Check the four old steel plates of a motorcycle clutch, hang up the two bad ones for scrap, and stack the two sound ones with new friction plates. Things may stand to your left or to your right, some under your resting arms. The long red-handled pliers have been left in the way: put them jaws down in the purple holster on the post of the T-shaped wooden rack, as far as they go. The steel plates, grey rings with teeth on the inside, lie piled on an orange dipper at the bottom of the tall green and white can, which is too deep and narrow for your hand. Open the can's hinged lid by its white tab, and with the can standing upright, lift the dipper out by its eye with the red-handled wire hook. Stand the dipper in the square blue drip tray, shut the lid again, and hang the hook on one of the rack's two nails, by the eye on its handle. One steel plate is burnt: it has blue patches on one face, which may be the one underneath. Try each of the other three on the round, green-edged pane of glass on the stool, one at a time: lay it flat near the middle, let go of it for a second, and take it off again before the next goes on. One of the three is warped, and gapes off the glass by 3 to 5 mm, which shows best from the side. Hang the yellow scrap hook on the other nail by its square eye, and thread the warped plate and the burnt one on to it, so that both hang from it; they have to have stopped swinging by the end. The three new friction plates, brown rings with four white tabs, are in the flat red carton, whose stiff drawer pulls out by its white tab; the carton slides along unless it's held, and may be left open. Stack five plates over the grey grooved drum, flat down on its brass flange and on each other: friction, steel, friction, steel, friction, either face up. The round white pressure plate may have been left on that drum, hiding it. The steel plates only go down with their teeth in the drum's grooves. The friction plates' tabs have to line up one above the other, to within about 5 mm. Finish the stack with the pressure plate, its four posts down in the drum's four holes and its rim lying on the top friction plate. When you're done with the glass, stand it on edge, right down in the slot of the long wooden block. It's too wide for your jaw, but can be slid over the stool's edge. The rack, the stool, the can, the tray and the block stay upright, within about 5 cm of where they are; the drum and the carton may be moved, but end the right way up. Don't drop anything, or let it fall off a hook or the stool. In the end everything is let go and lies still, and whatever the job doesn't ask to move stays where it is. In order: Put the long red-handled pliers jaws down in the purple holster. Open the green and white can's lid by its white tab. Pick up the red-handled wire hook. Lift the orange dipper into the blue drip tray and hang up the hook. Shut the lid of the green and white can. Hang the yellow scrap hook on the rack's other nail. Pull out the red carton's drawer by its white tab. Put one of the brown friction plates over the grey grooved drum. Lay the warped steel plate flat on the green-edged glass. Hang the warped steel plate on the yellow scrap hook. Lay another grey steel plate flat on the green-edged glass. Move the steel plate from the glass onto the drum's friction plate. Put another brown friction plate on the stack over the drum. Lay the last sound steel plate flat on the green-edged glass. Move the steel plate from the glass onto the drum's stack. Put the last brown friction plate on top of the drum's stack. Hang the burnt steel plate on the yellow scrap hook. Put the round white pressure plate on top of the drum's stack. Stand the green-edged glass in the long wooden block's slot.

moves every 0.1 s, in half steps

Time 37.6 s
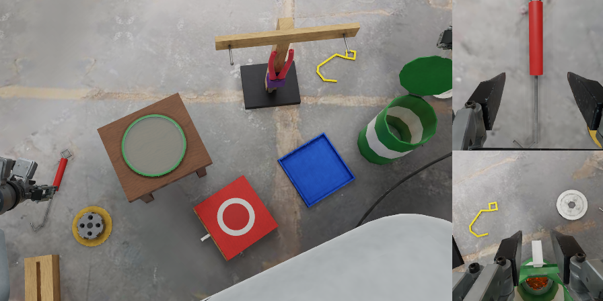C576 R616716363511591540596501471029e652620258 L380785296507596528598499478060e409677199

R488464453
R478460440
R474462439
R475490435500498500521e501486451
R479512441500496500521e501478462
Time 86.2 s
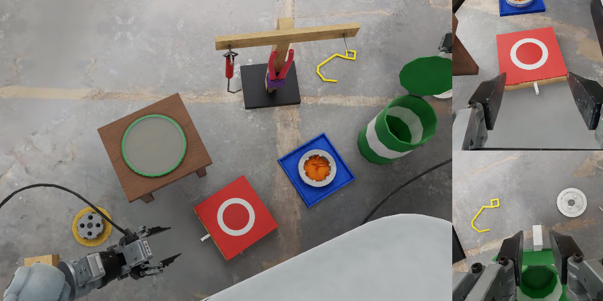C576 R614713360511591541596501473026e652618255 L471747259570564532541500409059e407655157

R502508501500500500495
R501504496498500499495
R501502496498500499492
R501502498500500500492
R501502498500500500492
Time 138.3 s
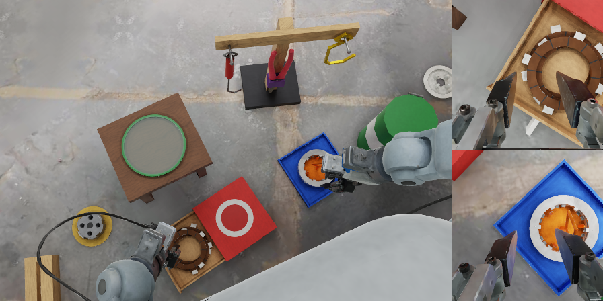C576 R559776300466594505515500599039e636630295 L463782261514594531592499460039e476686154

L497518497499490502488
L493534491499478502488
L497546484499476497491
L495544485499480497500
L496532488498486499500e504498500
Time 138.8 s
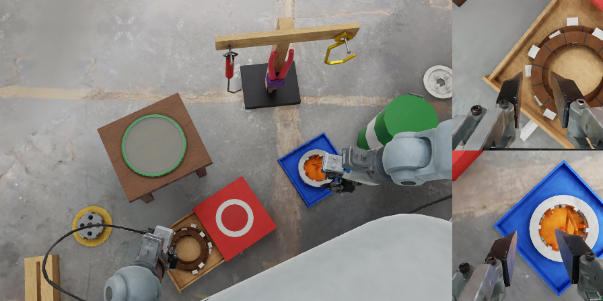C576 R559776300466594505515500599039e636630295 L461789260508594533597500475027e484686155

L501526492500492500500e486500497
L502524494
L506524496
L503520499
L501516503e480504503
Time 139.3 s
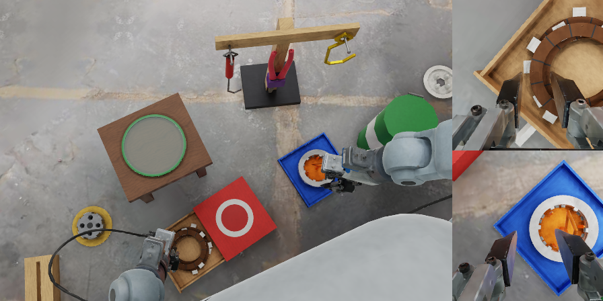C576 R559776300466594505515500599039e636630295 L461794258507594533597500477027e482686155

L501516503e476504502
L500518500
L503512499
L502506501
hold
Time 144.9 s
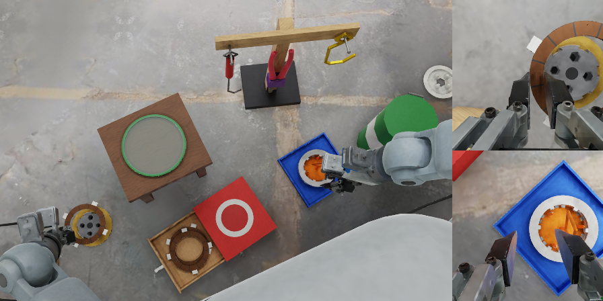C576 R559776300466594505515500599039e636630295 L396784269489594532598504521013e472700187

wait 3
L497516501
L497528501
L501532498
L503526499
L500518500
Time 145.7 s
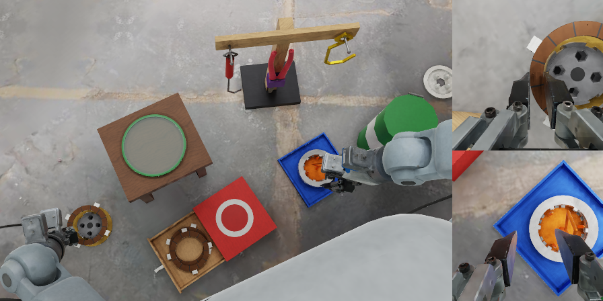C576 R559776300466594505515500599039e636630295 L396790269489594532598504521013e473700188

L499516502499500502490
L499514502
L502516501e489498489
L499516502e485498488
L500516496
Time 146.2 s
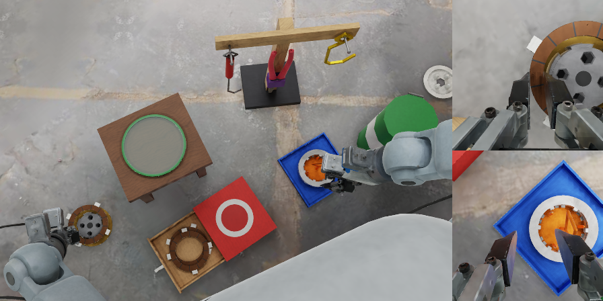C576 R559776300466594505515500599039e636630295 L395793269488594532597505522013e471700188

L503510497
hold
hold
hold
L500500500500500500514
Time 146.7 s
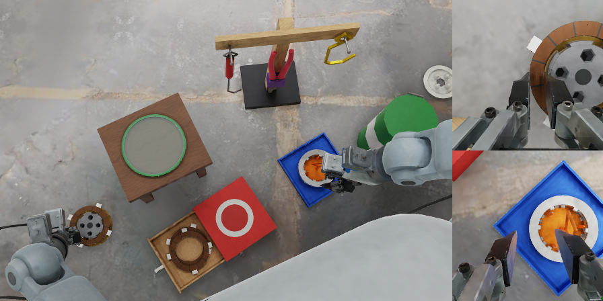C576 R559776300466594505515500599039e636630295 L396794269488594532598505522013e471700188

L500500500500500500510
L500500500500500500507
hold
hold
hold
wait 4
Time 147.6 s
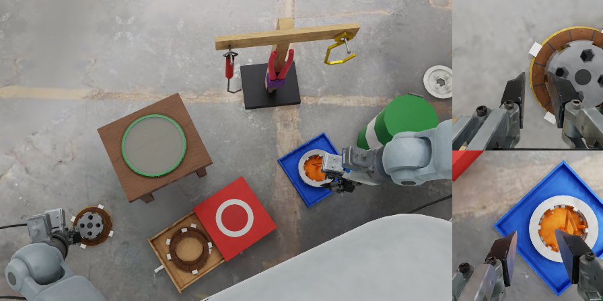C576 R559776300466594505515500599039e636630295 L396794269488594532598505522022e471700188

R504510500500484500487
R511520500500470500487
R519528505501466498491
R522528504501464498500
R519530505501466498500
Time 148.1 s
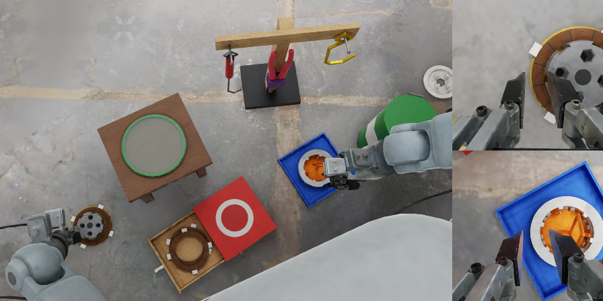C576 R561781300466594496487500599027e633632298 L396794269488594532598505522022e471700188

R519532505501468498500
R514540503501480498500
R509544504501494498500
R507540498
R510534497e493526497
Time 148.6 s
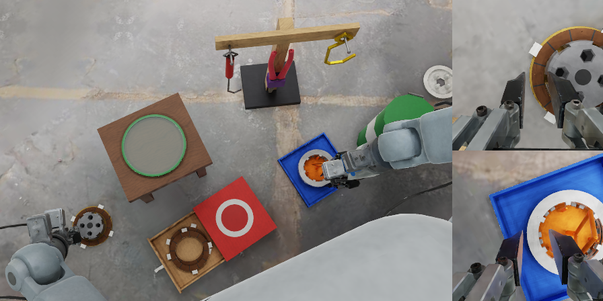C576 R562789300467594492475499597027e629637301 L396794269488594532598505522022e471700188

R508528496e495522496
R504522500
R502518501
R502518501
R503518499
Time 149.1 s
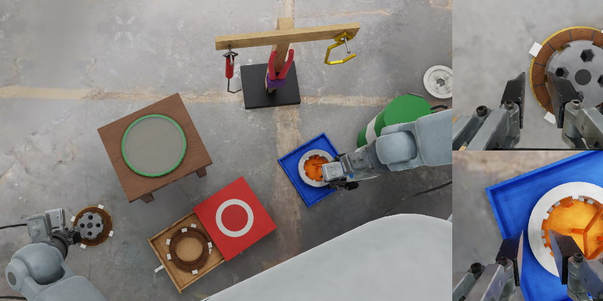C576 R563793300467594492475500597027e628641301 L396794269488594532598505522022e471700188

R503518499
R502514501
R502508501
R503504499
R501502498
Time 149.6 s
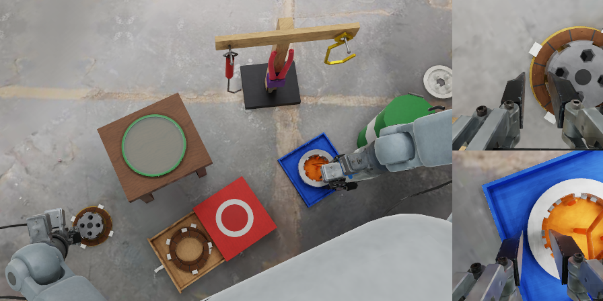C576 R563796300467594492475500597027e626643301 L396794269488594532598505522022e471700188

hold
R501502498
R501504496
R501504496
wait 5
R500500500
R499498502
hold
hold
hold
hold
R499498502500498500473
R499498502500498500473
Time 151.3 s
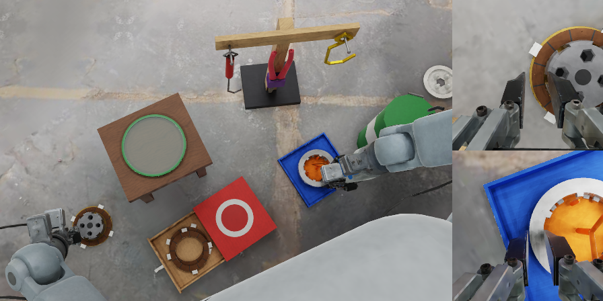C576 R563796300467594492475500597015e627642301 L396794269488594532598505522022e471700188

R500500500500500500483
R500500500500500500487
R500500500500500500487
R500500500500500500487
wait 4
R500474500 L500486500
R500448500 L500472500
R498434499 L499458502503502499500
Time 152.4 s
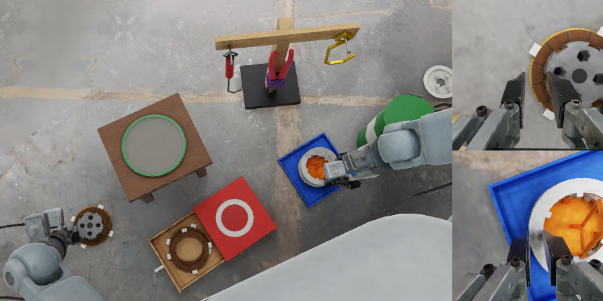C576 R564790300468594492475500597014e629638300 L396791269489594532598504521022e471700187

R493432497 L502454505
R490432498 L511452517511506489520
R487432500 L523450530517510478520
R464438504500494513490 L516458525517510478534
R446442507498490523490 L517462530518510481524
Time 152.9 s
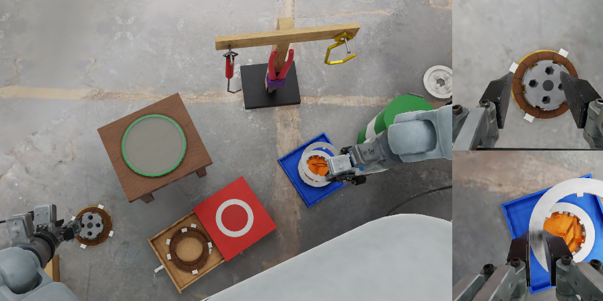C576 R562775300465593490474500596014e636628296 L400780274503591541598490515047e466699184

R451456511497492520490 L515474523513506483515
R455460513497494518490 L514476520513506483524
R448456513499492521490e506500489 L518472526516508480521
R454458515499492519490e506502489 L513476522513508482514
R453462510497492518490 L513476522513506482523e459492491
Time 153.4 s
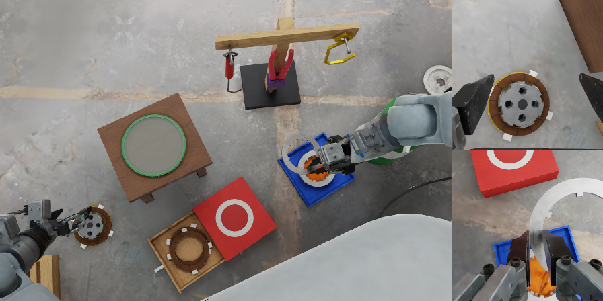C576 R548764302449585485466497594014e637627294 L405773280521583552596472505081e459699185

R450460509497490520490 L519472524514508480520e456490488
R450462509499490519490 L518480515510508485514
R446462512503492516490 L520480520513508483500
R441460508501490515490 L522474526516508480500
R440458505500490517490 L515476523513508482500e453488495
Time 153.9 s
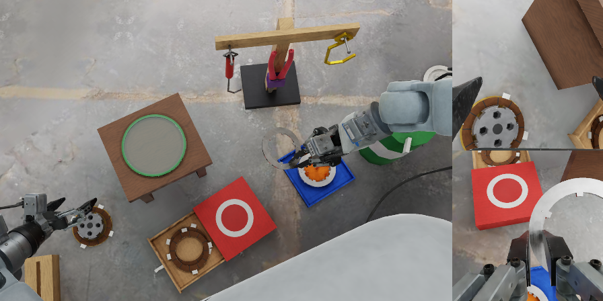C576 R534753304437575478459492591014e635628296 L411765287540569561589455493101e450698185

R440460505503490516490 L515476523513508482500e448484491
R439462503503488514490 L517480517511510483500
R435460501503488516490 L524478522511508481500
R437460502503490516490 L519476524513506482500
R445466503502490511490 L516478521513506483500e457484501
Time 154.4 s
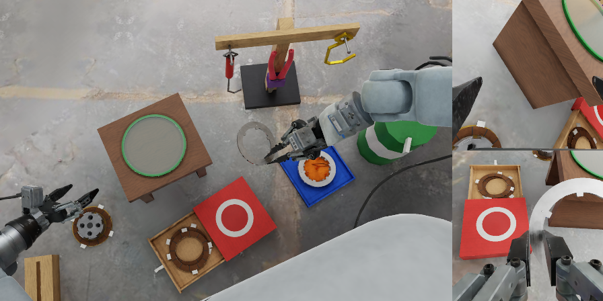C576 R519744304430567473452484586014e632631300 L416758293554553565579443481101e442696187

R454470502501492509490 L513484518509506486500e452480492
R461474502501494509490e492516504 L511494506505506491500
R474484501502494507490e496514500 L512496507505504493500
R487494500 L509490510505504491500e471488502
L510486514506504489500e463484501
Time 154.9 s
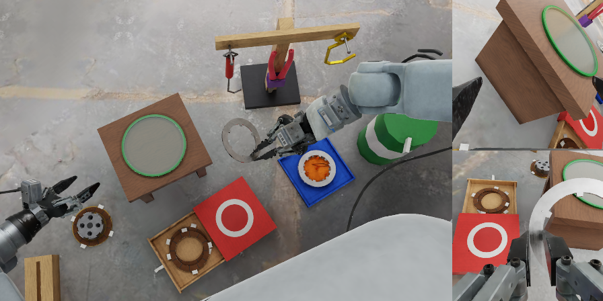C576 R512739305428563471449481584014e630633301 L418754296561543566573437474101e434692187

L508494507505506493500
L510494508505504493500
L507490509505502493500
L509490510505504491500e470484501
L511490511505504491500e464480499
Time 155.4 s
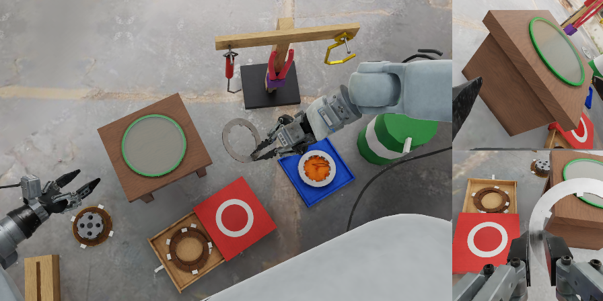C576 R512739305428563471449481584014e630633301 L420751299566535567568434468101e429690188

L504502501
L504502500
hold
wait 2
R485504501502498494490
R469508503504494491490
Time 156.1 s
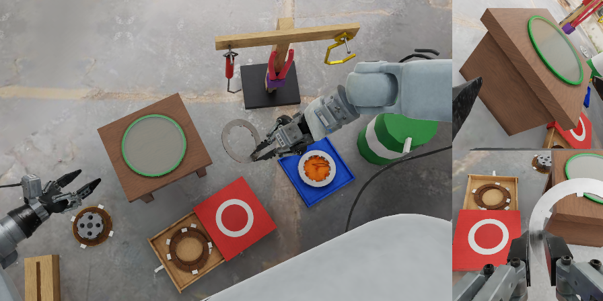C576 R511741305431566470448482583014e628634303 L421751299567535566567433467101e426689188

R445502505506490489490
R439504509508490486490
R430506510508488484490
R428508509509486482490
R433508513508488484490
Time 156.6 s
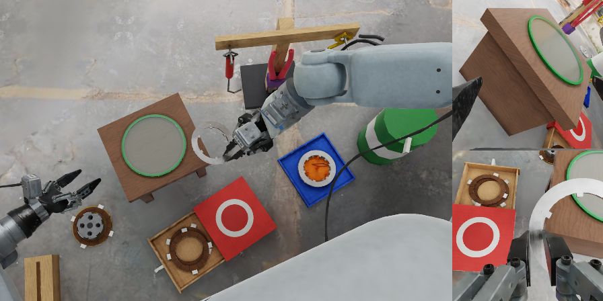C576 R497743305443576468438486577014e616640312 L421751299567535566567433467101e426689188

R432510515509488482490e423530539
R432512515510488480490e413530538
R429506514508490484490
R434510516508490484490
R436514517509488482490
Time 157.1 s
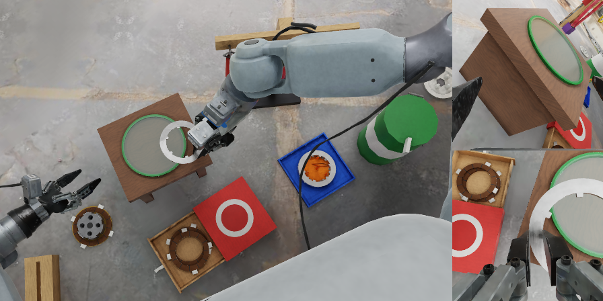C576 R479747308462587468427492568014e592646322 L421751299567535566567433467101e426689188

R441514514509488482490
R465508514506494489490
R474508514505496491490
R477512511506496489490
R468506505505494491490
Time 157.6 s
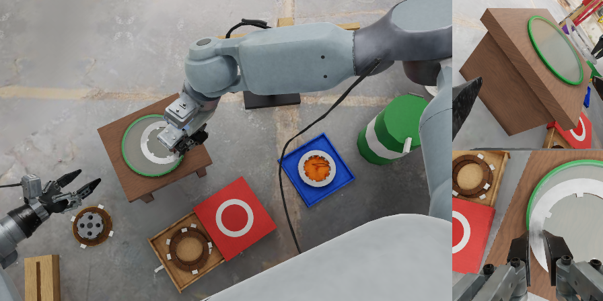C576 R469749309472591470422497562014e574647326 L421751299567535566567433467101e426689188

R478506509503496493490
R483504511502498494490e468506499
R488504510504498495490
R485504505501498496490
R486504503501498496490
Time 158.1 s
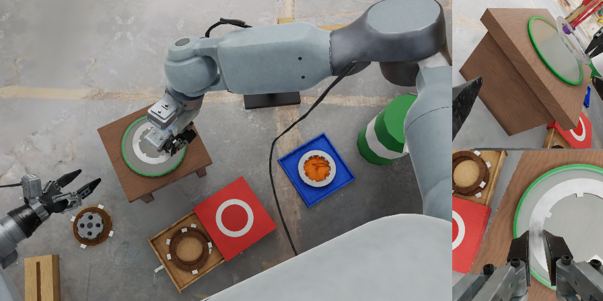C576 R464750310477593471420499560014e566648326 L421751299567535566567433467101e426689188

R486502508504498495490
R491502507504498495490
R494500504
R502502505
R502502505
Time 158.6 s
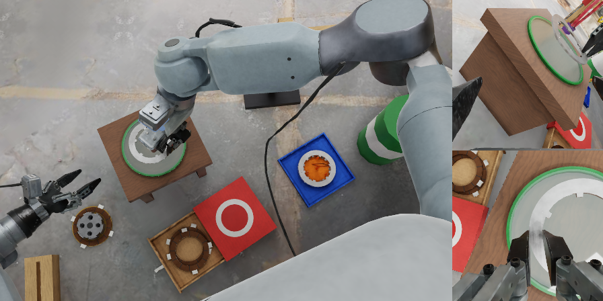C576 R462750310479594472419500559014e562648327 L421751299567535566567433467101e426689188

R503500503
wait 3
R501510503
R504518501
R502520501
R503520499
R503518499
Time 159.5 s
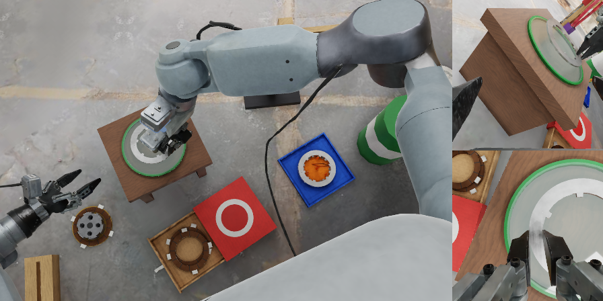C576 R463754311480594472419500559014e561649326 L421751299567535566567433467101e426689188

R503518499
R503518499
R501512498
R503508499
R500504500
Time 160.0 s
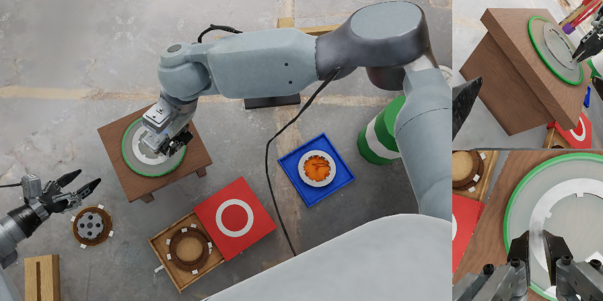C576 R463756311480594472419500559014e561650326 L421751299567535566567433467101e426689188

hold
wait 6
R501502498500500500515
R501500498500500500515
R501500498500500500513
hold
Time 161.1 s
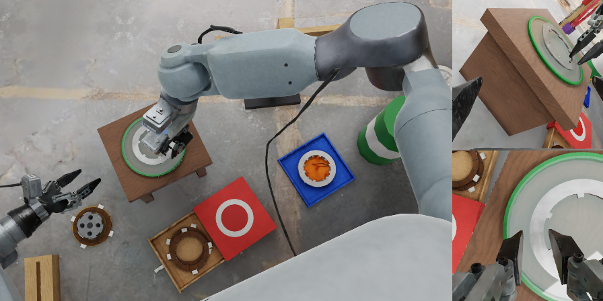C576 R463756310480594472419500559026e561650325 L421751299567535566567433467101e426689188

hold
hold
hold
hold
hold
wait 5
